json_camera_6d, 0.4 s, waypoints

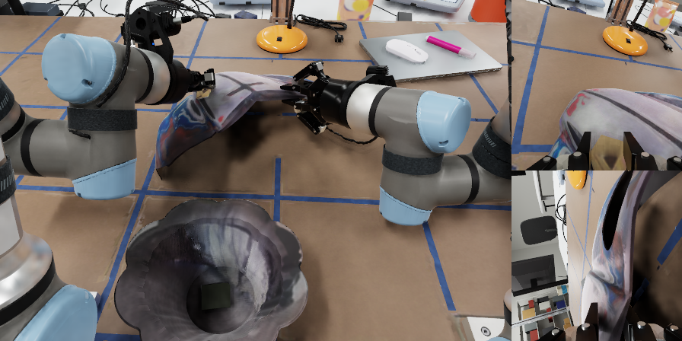R 63 -152 677, -61 -28 74, 14 88 45, 22. L -105 -168 676, 31 -18 93, 94 -6 -33, 30. Camera 481, -1 -68 -73
{"right": {"position": [0.063, -0.152, 0.677], "rotation": [0.780, -0.377, 0.500, 0.137, 0.882, 0.452], "gripper": 0.022}, "left": {"position": [-0.105, -0.168, 0.676], "rotation": [-0.116, -0.982, -0.152, 0.942, -0.060, -0.329], "gripper": 0.030}}

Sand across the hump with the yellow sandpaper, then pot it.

{"right": {"position": [0.064, -0.150, 0.678], "rotation": [0.779, -0.376, 0.502, 0.139, 0.884, 0.446], "gripper": 0.000}, "left": {"position": [-0.092, -0.173, 0.681], "rotation": [-0.105, -0.983, -0.149, 0.948, -0.054, -0.314], "gripper": 0.001}}
